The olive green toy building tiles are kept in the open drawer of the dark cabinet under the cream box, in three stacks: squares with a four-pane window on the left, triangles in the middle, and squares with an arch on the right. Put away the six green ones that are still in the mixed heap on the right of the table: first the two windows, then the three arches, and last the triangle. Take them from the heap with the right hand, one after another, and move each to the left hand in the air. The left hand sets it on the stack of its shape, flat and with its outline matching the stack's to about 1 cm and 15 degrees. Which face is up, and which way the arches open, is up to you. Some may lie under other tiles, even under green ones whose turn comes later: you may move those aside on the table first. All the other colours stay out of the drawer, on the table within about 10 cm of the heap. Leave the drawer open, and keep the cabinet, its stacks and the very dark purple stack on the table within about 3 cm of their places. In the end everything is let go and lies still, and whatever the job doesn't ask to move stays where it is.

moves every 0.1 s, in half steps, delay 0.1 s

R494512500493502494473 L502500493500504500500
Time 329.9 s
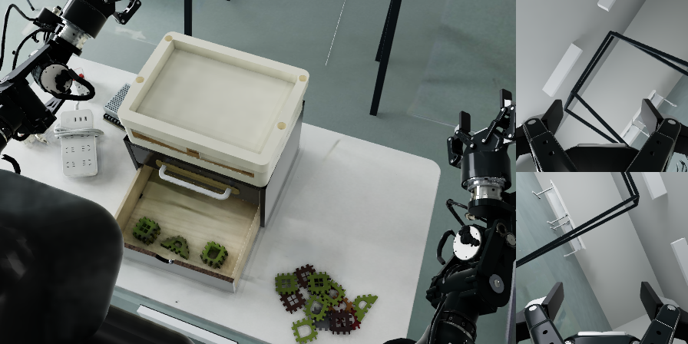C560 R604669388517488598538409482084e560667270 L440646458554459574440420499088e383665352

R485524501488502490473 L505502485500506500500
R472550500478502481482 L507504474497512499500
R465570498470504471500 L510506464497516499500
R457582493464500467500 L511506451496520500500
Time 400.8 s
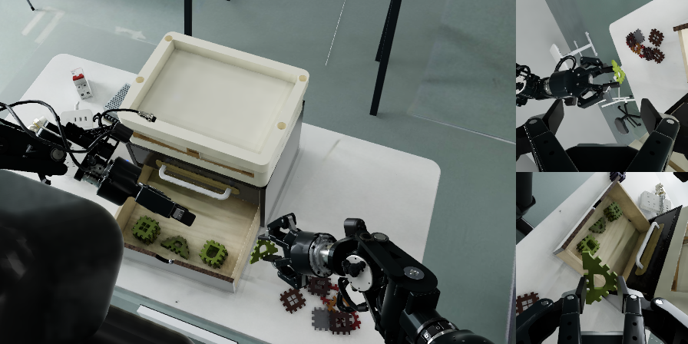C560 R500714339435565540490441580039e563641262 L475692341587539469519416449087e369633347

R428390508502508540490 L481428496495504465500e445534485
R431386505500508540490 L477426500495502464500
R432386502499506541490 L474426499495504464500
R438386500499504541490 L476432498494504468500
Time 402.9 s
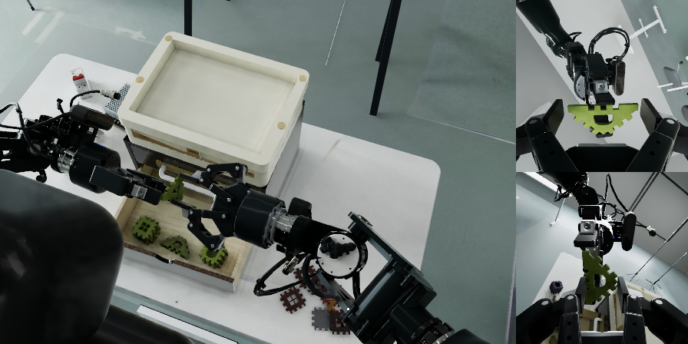C560 R472668342413518545531450581039e563638262 L472669337591502459481414453087e357653343

Le497510499
hold
hold
L499502503500500500477
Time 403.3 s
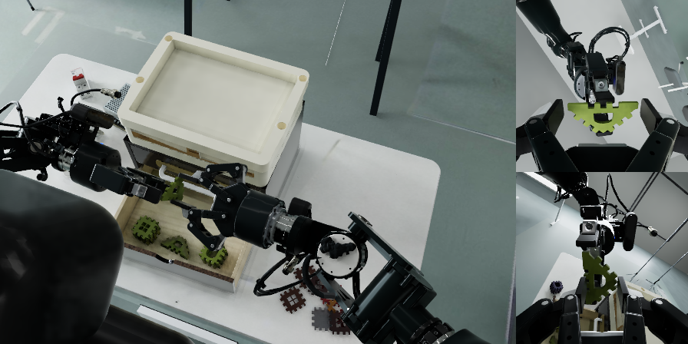C560 R472668342413518545531450581039e563638262 L472669337591502459481414453083e357654343

L499500503500500500477
L498500501500500500485
L500500500500500500491e497510497
L500500500500500500491e497510497
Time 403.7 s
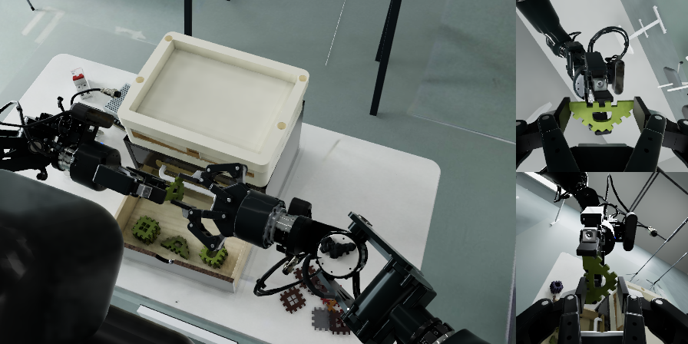C560 R472668342413518545531450581039e563638262 L472669338591502459481414453073e357655343

L500500500500500500491
hold
hold
R500500500500500500522 L494500502
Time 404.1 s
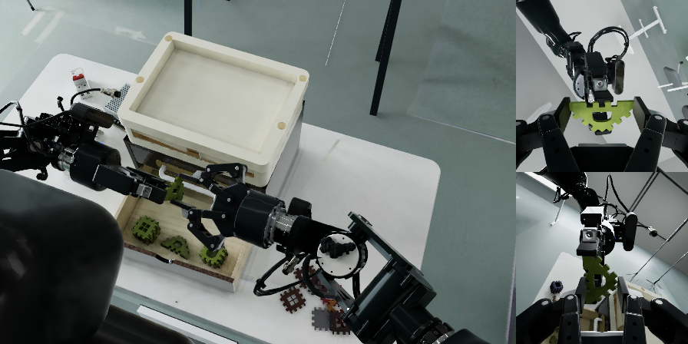C560 R472668342413518545531450581039e563638262 L472669338591502459481414453073e356655342

R500500500500500500522 L489500504
R502500499500500500516 L475518514501498508490
R504500499 L464536522502498516490e478510483
R507498497 L479578523505498536490e490512491
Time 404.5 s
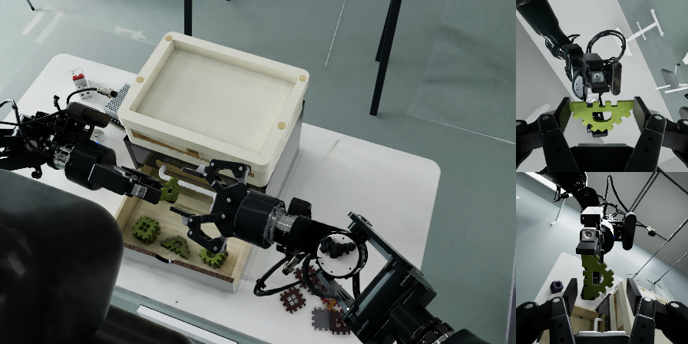C560 R472668341413518545531450581060e563638261 L467675340590512459490413452073e355655342

R509498496 L498612522508494550490
R511498496 L501620515510496554490
R513498495 L499618513510496554490
R519498493 L496616517510494554490
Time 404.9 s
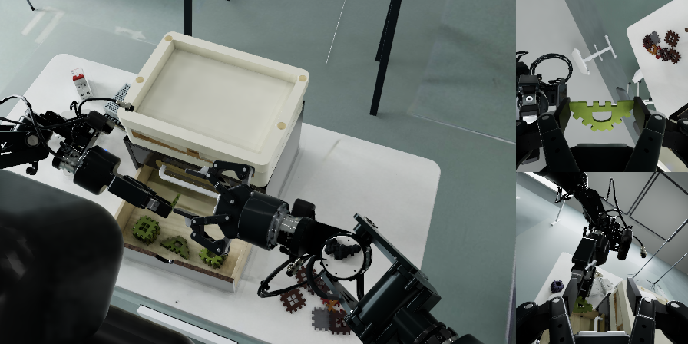C560 R474667340412518545531449581060e563637259 L467701344580549465527419447073e359655344

R524498491 L491614516510494554490
R538504492498506501500 L487612518512492555490
R547510495498512501500 L486608518514492554490e563482532
R558520495498518501500 L482604520515492552490e573482530
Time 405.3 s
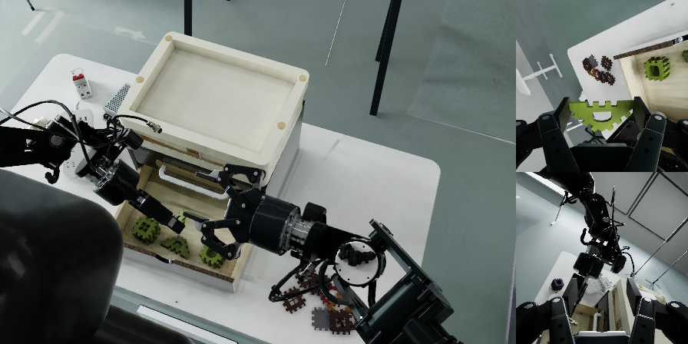C560 R479667338414518547533449580060e564637253 L464723348558577474557439445073e368653349

R566526492498522501500 L479600523515490552490
R570528493498524501500 L479594523515490552490
R572528492498524501500 L478592521517490551490
R569526491498522501500 L478588521519488550490e618496511
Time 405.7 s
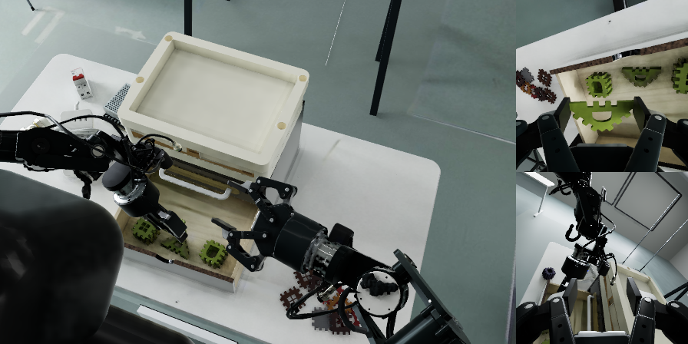C560 R492671337422518559544449574060e563637243 L458744354526596489580473446073e386651353

R567526490496520501500 L477586519519488550490e647478498
R559524492496518501500 L485596516516494537490
R554522495498518501500 L495608510510500522490
R545518494498514501500 L497592493502500510490
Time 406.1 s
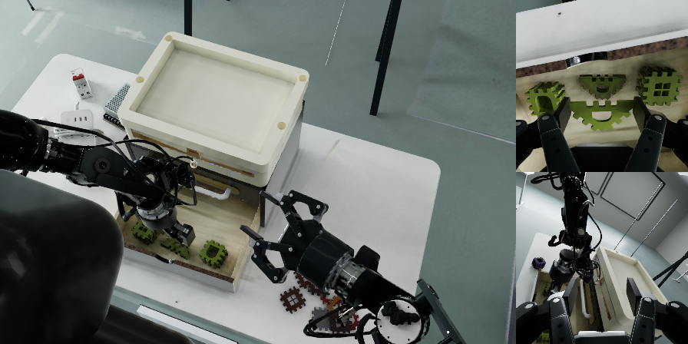C560 R503675335429518568553449568060e562636235 L453763359499600502587501451073e407653353

R536516493498512501500 L503566486e541534484
R526514496498508501500 L505542490e534512487
R518512497498506501500 L502526495
R512510498 L506514493
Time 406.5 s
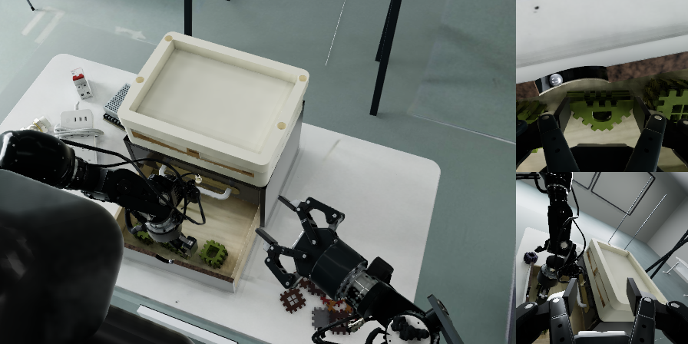C560 R508676335433518572556449565060e561636232 L453773359498600502587503451073e413660350

R507508497 L503508490
R504506499 L503504490
R504506499 L503502490
R504506499 L503502490
R504506499 L503502490
R502506499 L502502493
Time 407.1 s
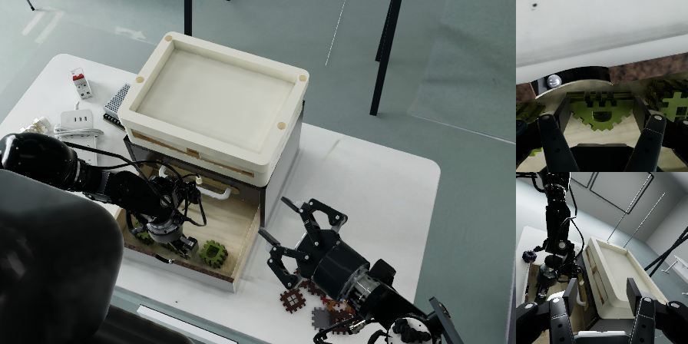C560 R509677334433518572557449565060e561636232 L453774358498600501587502451073e414661350

R502504499 L500500496
hold
hold
hold
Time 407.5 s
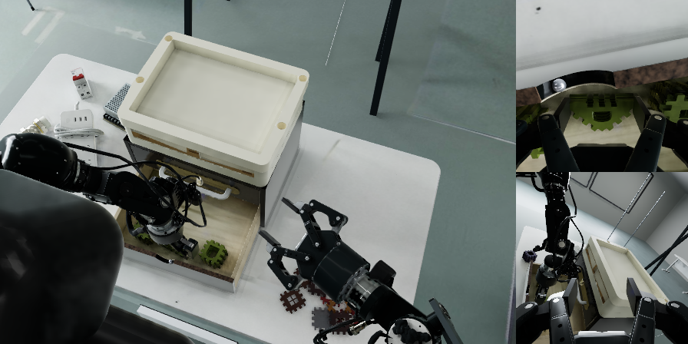C560 R509677334433518572557449565060e561636232 L454774357498600501587502451073e414661350

hold
L500500500500500500514
L500498500500500500513
L500494500500500500509
L501488502
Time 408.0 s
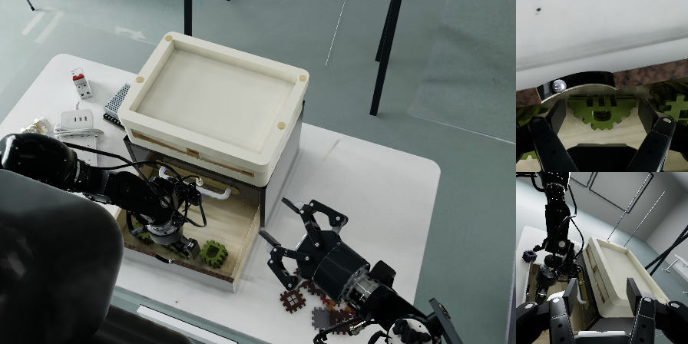C560 R509677334433518572557449565060e561636232 L453773357498600501587502451084e414659350

L501474502e511466500
L501462502e511452502
L498428507
L497400503
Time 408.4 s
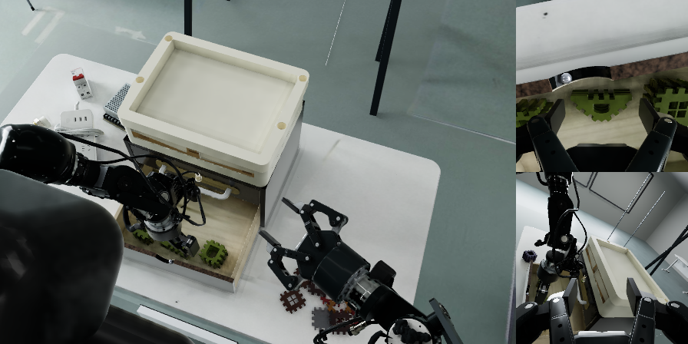C560 R509677334433518572557449565060e561636232 L453762357498600500587502451084e412648351

L463394516
L431402522e448388494
L406412527e439390485
L397416528
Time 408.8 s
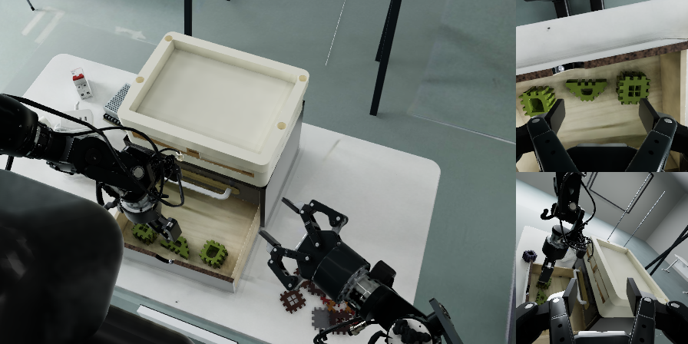C560 R509677334433518572557449565060e561636232 L438743360498600500587502450084e400630349

L395420527
L397422526
L409428524e419442460
L418436521499496498500e431452458
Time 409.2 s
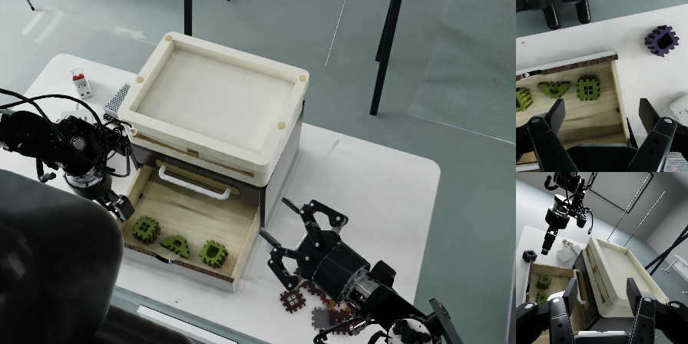C560 R509677334433518572557449565060e561636232 L418729365498600500587502450084e384618344

L442454516
L462468512
L484484504
L496496501
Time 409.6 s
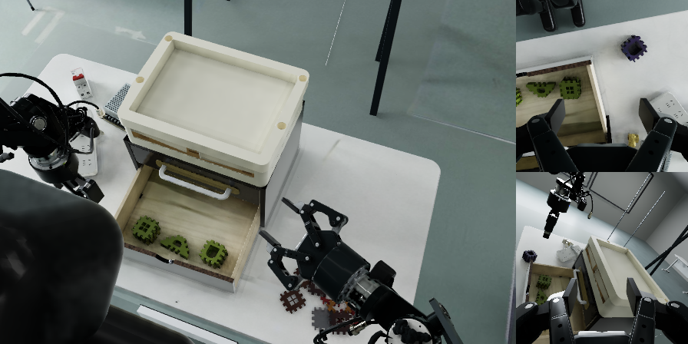C560 R509677334433518572557449565060e561636232 L411723366498600500587502451084e376613340

hold
hold
hold
hold
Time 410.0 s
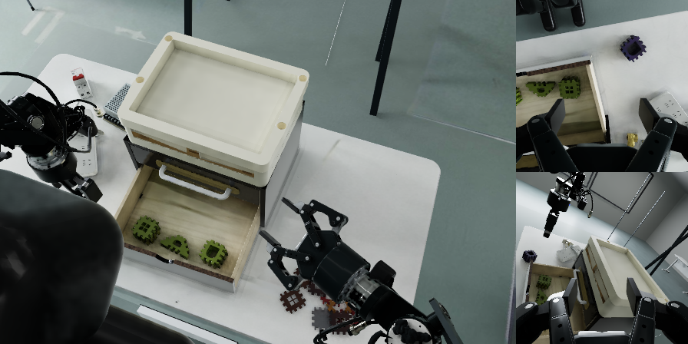C560 R509677334433518572557449565060e561636232 L411723366498600500587502451084e376613339

hold
hold
hold
hold
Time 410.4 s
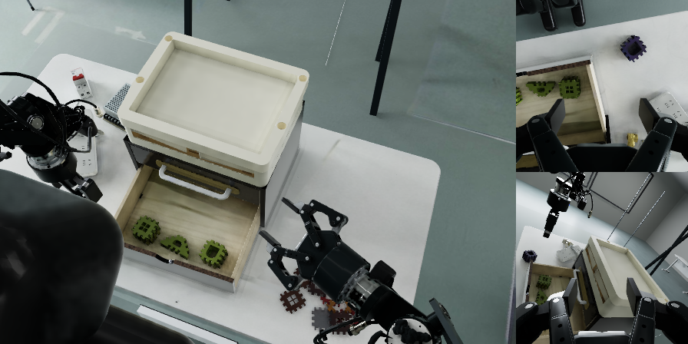C560 R509677334433518572557449565060e561636232 L411723366498600500587502451084e376613339

hold
hold
hold
hold
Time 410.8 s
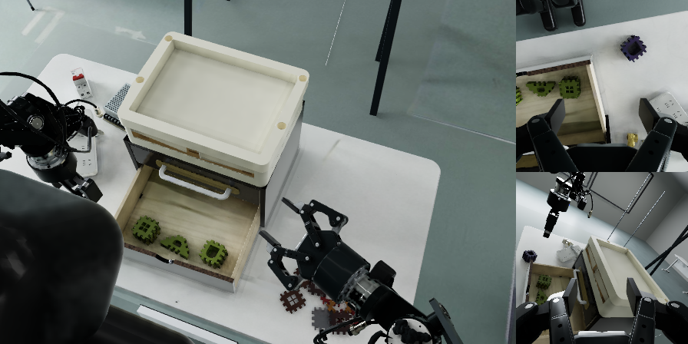C560 R509677334433518572557449565060e561636232 L411723366498600500587502451084e376613339

done
